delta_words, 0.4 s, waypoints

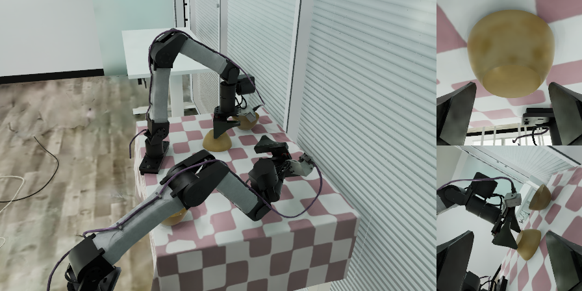R 168 587 994, 28 -29 92, 45 88 14, 86. L 0 659 1254, -1 100 0, -6 0 -100, 86. Camera 725, 0 50 86, 100 0 0

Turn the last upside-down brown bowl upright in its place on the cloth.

R tipaway 0 open 1 L right 2 down 3 tipaway 1 open 1
